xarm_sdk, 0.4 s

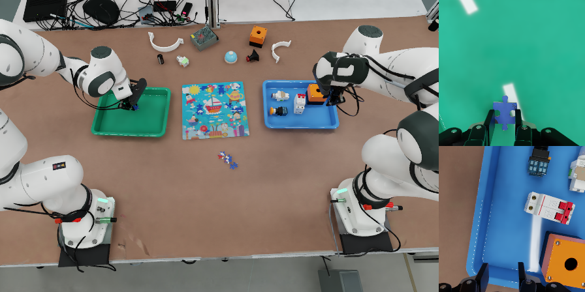R 370 -449 152, 0 0 -100, 99 14 0, 36. L 472 402 15, 0 0 -100, -92 38 0, 26. Camera -233 9 1076, 41 0 -91, -4 -100 -1
right.set_servo_cartesian([370.4, -448.8, 151.8, 180.0, -0.2, 98.0])
right.set_gripper_position(341)
left.set_servo_cartesian([471.9, 402.0, 14.6, -179.9, -0.2, -112.6])
left.set_gripper_position(244)

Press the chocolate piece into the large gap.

right.set_servo_cartesian([370.4, -449.0, 151.8, 180.0, -0.2, 98.1])
right.set_gripper_position(344)
left.set_servo_cartesian([467.4, 395.7, 30.9, -180.0, -0.2, -109.8])
left.set_gripper_position(145)
